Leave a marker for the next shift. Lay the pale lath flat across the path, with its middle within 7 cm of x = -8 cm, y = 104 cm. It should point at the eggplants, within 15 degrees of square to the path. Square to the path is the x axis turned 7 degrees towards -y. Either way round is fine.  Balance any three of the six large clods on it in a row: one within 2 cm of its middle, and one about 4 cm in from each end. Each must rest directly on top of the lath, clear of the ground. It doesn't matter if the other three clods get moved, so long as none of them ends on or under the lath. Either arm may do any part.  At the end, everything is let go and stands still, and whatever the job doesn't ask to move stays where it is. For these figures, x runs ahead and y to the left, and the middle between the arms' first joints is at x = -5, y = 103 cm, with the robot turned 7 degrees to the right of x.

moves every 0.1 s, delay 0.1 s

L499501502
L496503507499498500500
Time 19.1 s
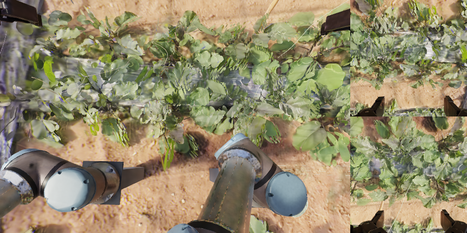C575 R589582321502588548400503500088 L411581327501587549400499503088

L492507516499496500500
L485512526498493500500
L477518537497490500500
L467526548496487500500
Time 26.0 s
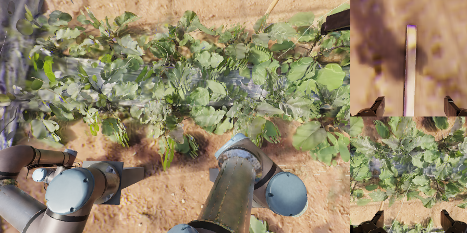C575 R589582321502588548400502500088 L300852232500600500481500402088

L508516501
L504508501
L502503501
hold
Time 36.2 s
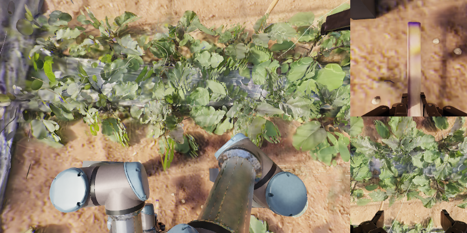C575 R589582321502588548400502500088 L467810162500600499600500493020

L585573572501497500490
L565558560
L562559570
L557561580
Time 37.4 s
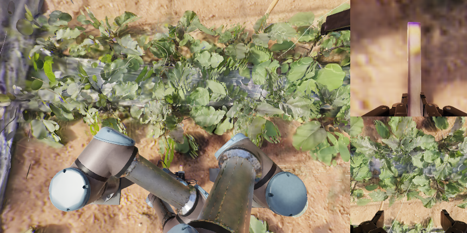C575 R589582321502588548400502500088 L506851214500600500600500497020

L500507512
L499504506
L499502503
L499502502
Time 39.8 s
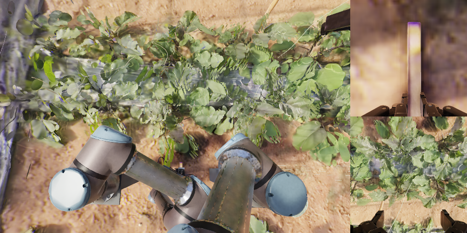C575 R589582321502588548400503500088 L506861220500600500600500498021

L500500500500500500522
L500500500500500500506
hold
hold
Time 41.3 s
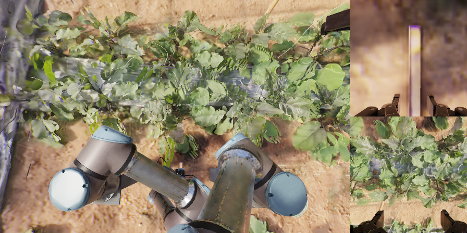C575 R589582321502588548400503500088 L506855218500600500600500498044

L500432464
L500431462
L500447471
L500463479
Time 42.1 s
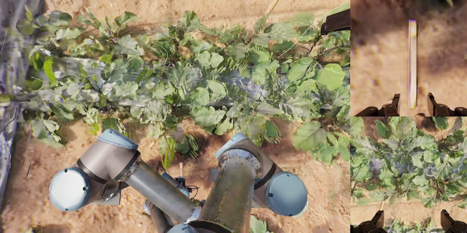C575 R589582321502588548400503500088 L506832207500600500600500498044

L501499499
hold
hold
hold
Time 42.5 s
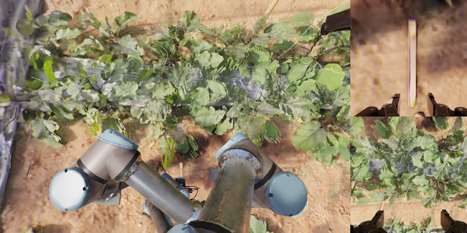C575 R589582321502588548400503500088 L506832206500600500600500498044

hold
L499503498500503500500
L494510492500512500500
L487519483500524500500
L477530474501538500500
L469539467501549500500
L463545464501558500500
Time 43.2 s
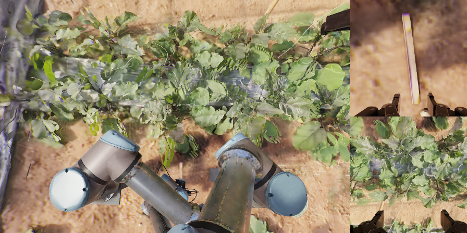C575 R589582321502588548400503500088 L504836202500600500598500481044

L459547465500561500500
L459546469500560500500
L462540475500553500500
L470531483500542501500
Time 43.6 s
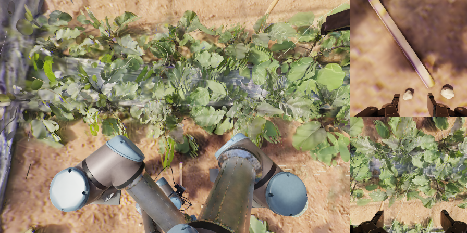C575 R589582321502588548400503500088 L495846194500600500578500437044

L479521490500528501500
L487513495501517500500
L492507498501509500500
L495504500501504500500
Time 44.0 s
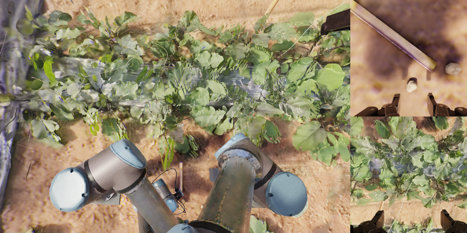C575 R589582321502588548400503500088 L489852190500600500557500418044

L498502501
L498501502
L499501502
hold
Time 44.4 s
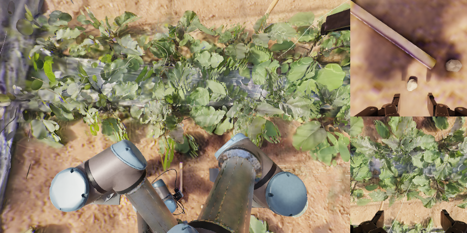C575 R589582321502588548400503500088 L489853190500600500555500417044

hold
hold
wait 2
L503504501500500500492
L506508503500500500492
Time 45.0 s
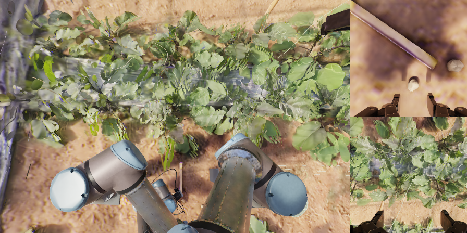C575 R589582321502588548400503500088 L488853191500600501555501417044

L507513505500500500492
L508516506
L507517506
L507518505
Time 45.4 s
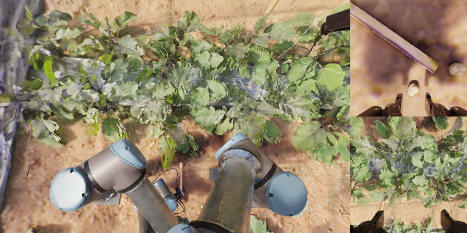C575 R589582321502588548400503500088 L490856191500600501555501417036

L505516503
L503515502
L502512501
L501509501
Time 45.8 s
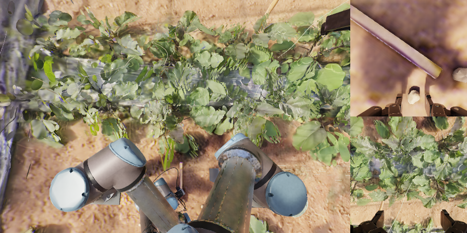C575 R589582321502588548400503500088 L491859192500600501555501417036

L500507500
L500505500
L500503500500500500464
L500502500500500500464
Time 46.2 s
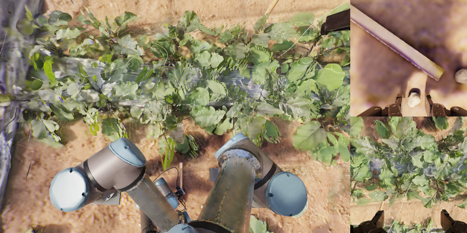C575 R589582321502588548400503500088 L491862192500600501555501417036

L500501500500500500464
hold
L500500500500500500473
L500500500500500500481
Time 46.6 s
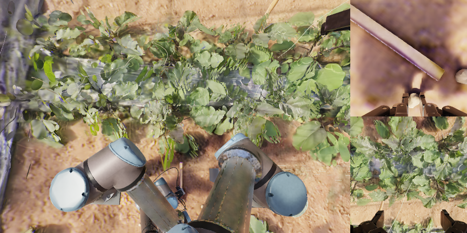C575 R589582321502588548400503500088 L491862192500600501555501417019

L500500500500500500481
L500500500500500500481
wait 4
L500493500
L500486500
L500473500
L501462498
L501467498
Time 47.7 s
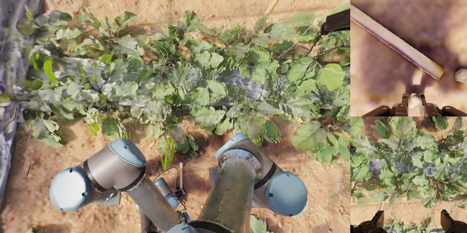C575 R589582321502588548400503500088 L491859193500600501555501417019

L501475498
L501485498
L501492498
L501496499
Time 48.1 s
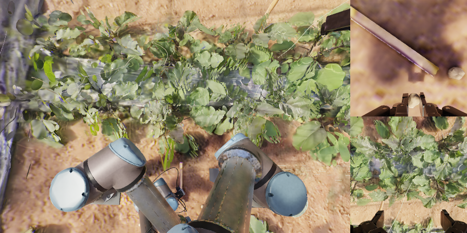C575 R589582321502588548400503500088 L491852193500600501555501417019

hold
hold
L500503500
L500503500
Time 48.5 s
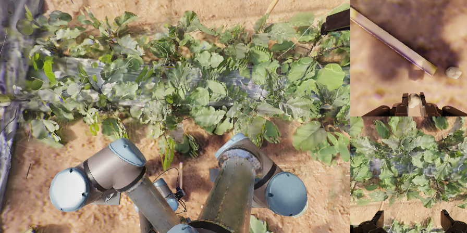C575 R589582321502588548400503500088 L491851193500600501555501417019

L500503500
L499503502
L499502502
hold
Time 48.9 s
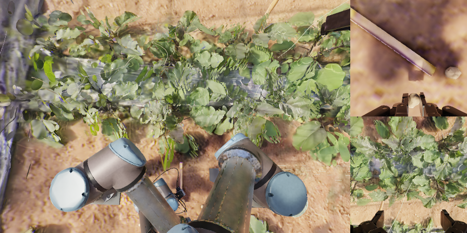C575 R589582321502588548400503500088 L491852192500600500555500417019

hold
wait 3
L503499504499497500490
L512500517499489500490
L523500535499476500490
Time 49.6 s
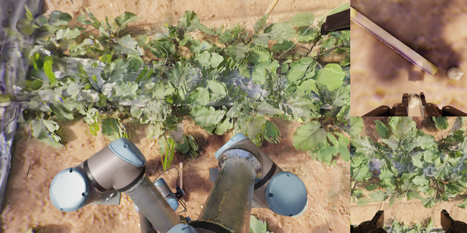C575 R589582321502588548400503500088 L491852193500600501556501417019

L534501558500463500490
L540502579500451500490
L541502597500443500490
L536503607500439500490
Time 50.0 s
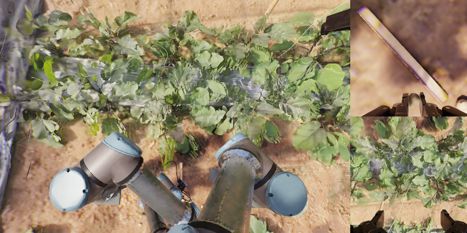C575 R589582321502588548400503500088 L497852203499600500572501431019

L528502609500440500490
L519502599500446499490
L512501578500458499490
L507501552500472499490
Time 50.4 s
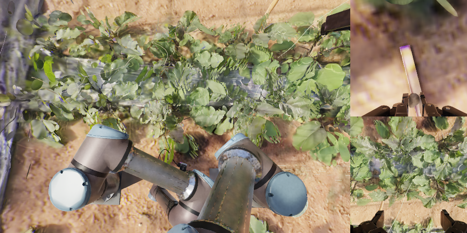C575 R589582321502588548400503500088 L505853231499600500598501478019

L504500531500484500490
L503500516500491500490
L503500507500496500490
L503500503
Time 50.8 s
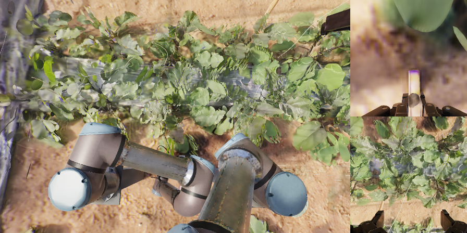C575 R589582321502588548400503500088 L506853241499600500600501496019

L503500500
L502499499
L502499499
hold
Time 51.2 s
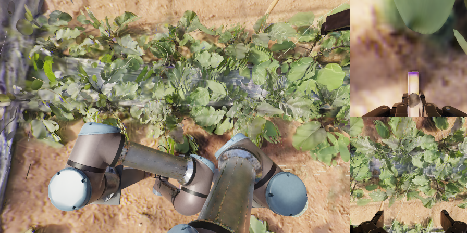C575 R589582321502588548400503500088 L506853241499600500600501498019

hold
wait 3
L499505500
L499509501
L499513501
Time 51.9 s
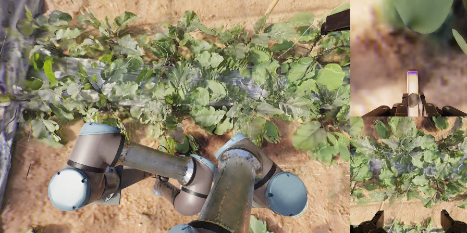C575 R589582321502588548400503500088 L507853241499600500600501498019

L497516502
L497516502
L497515502
L498512502
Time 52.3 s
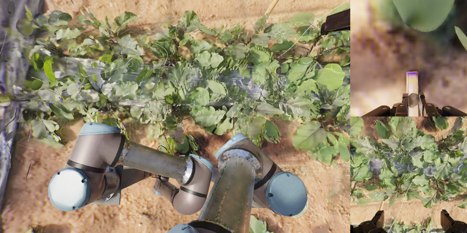C575 R589582321502588548400503500088 L507856241500600500600500497019

L498510502
L498508501
L498506501
L498505501500500500525
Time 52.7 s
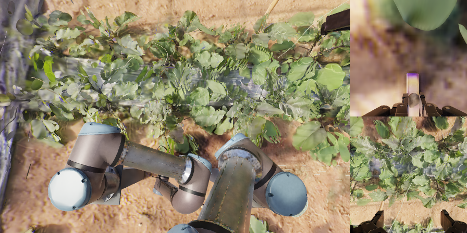C575 R589582321502588548400503500088 L507859241500600500600500497019

L498503501500500500525
L498503501500500500525
L498502501500500500525
L499501501500500500524
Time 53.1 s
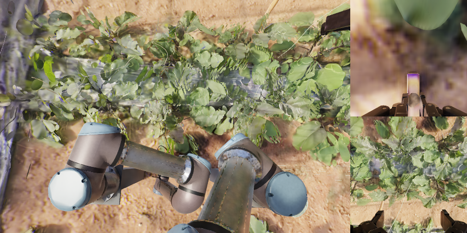C575 R589582321502588548400503500088 L507859241500600500600500497028

L499501501500500500507
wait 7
L500493500
L500486500
L500470500
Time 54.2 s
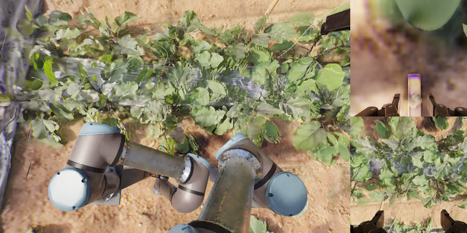C575 R589582321502588548400502500088 L506859242500600500600500497043

L502457499
L502462499
L502472499
L501483499
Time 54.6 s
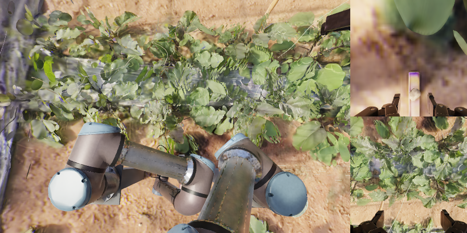C575 R589582321502588548400502500088 L506852242500600500600500497043

L501491499
L501495500
L501498499
hold
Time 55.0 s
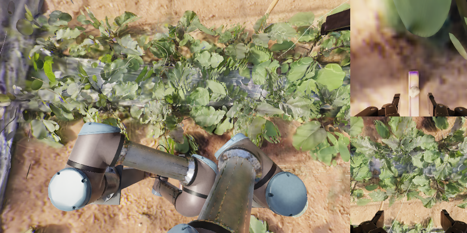C575 R589582321502588548400502500088 L506849241500600500600500497043

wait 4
L501501498
L504502491500498500500
L508503480500495500500
L512505467500492500500
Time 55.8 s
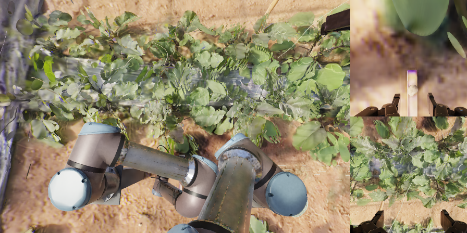C575 R589582321502588548400502500088 L507848241500600500600500497043

L516507453500489500500
L518508439500487500500
L519509427500484500500
L517509417500483501500
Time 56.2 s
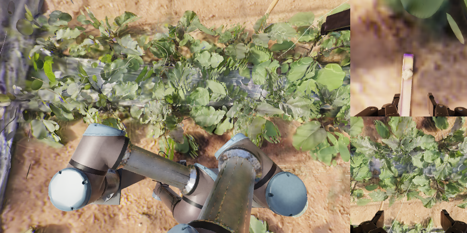C575 R589582321502588548400502500088 L510850232500600500600500504043

L514509410500482500500
L508509405500481500500
L503509404500481500500
L497508407500482500500
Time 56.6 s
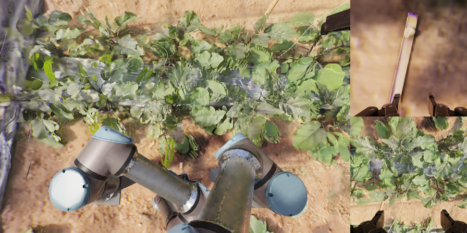C575 R589582321502588548400502500088 L514852209500600500598500521043

L493507413500484500500
L490505423500486500500
L489504436500488500500
L491503452500491500500
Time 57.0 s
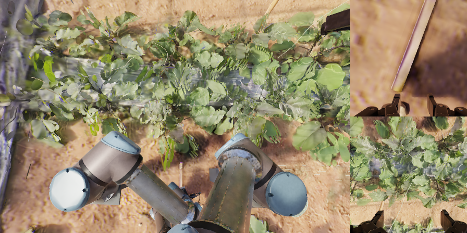C575 R589582321502588548400502500088 L513854188500600500594500534043

L493502469500494501500
L496501482500497501500
L498500491
L499500496
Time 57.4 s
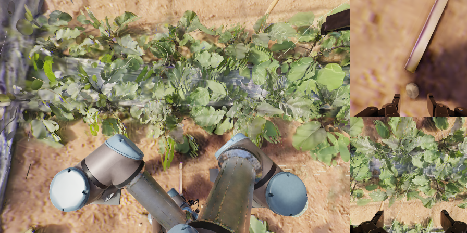C575 R589582321502588548400502500088 L512855179500600500592500540043

hold
hold
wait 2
L499504503500500500495
L498508507500500500495
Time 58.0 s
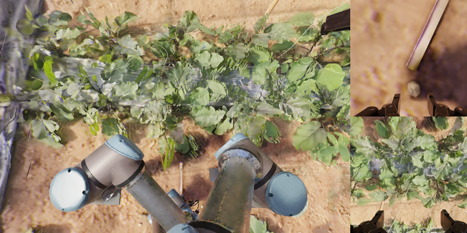C575 R589582321502588548400502500088 L511855179499600500592501540043

L497512508500500500495
L496515511
L497515509
L498514507
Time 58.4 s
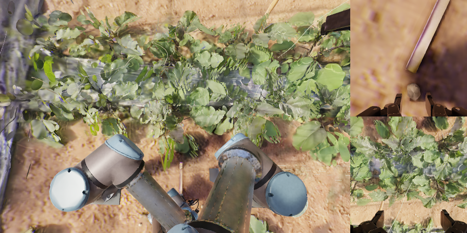C575 R589582321502588548400502500088 L511857180499600500592501540038

L498512505
L498510504
L498508503
L498506503
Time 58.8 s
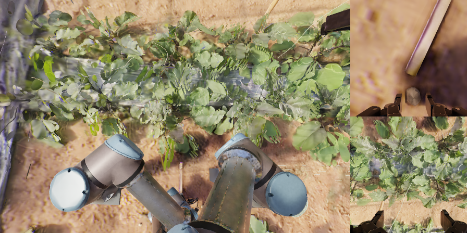C575 R589582321502588548400503500088 L511859180500600500592501540038

L498504503500500500461
L498503503500500500461
L499502503500500500461
L499502502
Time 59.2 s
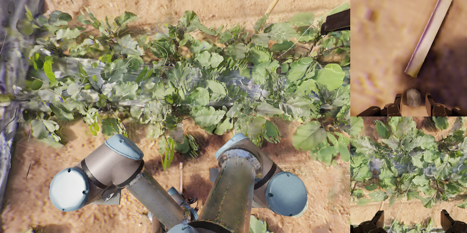C575 R589582321502588548400503500088 L511860181499600500592501540034

L500501502500500500471
L499501501500500500478
L499501501500500500478
L499500501500500500478
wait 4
L499493501
L499486501
L499474501
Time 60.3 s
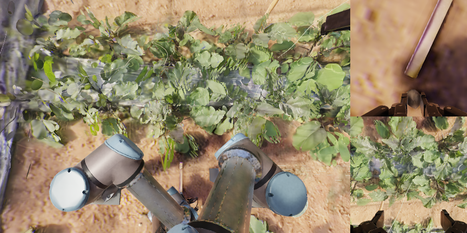C575 R589582321502588548400503500088 L510860181500600500592501540022

L502462499
L502467498
L502475499
L501484499
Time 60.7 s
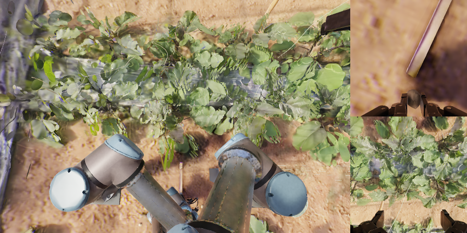C575 R589582321502588548400503500088 L510854181499600500592501540022

L501491499
L501495498
L501497498
L501498498
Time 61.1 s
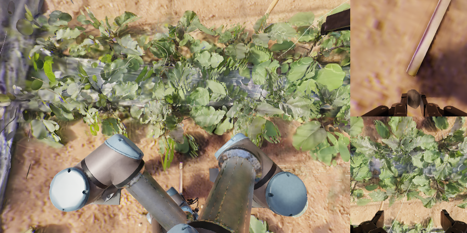C575 R589582321502588548400503500088 L510851181499600500592501540022

L501499499
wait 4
L500501503
L501501512500503500490
L501502526500507500490
L501503542500512500490
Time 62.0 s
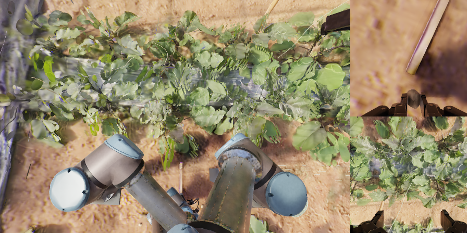C575 R589582321502588548400503500088 L511851182500600499592500539022

L499504558501517500490
L497505569501521500490
L493505576501523500490
L489504578500524500490
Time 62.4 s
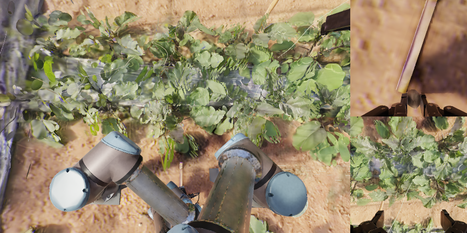C575 R589582321502588548400503500088 L511851193500600500596500527022

L486504576500524500490
L484503569500522500490
L484502559500519500490
L487502544500515500490
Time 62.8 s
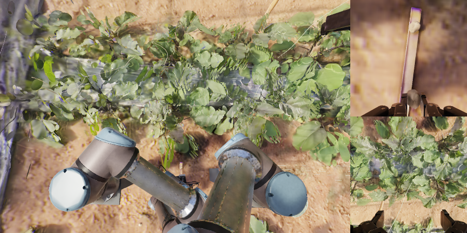C575 R589582321502588548400503500088 L509852211500600500600500508022

L490501529501510500490
L493501518501506500490
L495501510
L496501506
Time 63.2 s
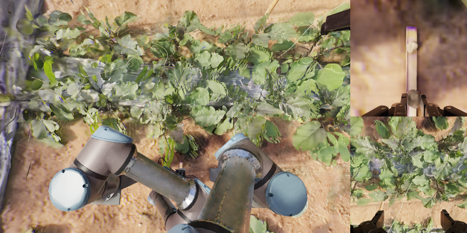C575 R589582321502588548400503500088 L507852219500600500600500498022

L497501504
L498500503
L498500502
hold
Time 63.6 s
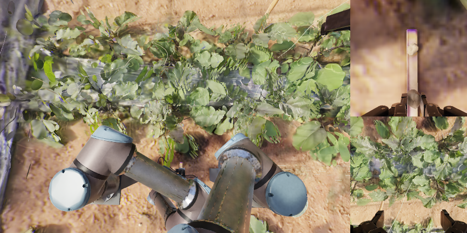C575 R589582321502588548400503500088 L507852220500600500600500497022

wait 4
L500504499
L500508499
L500512499
L500514500
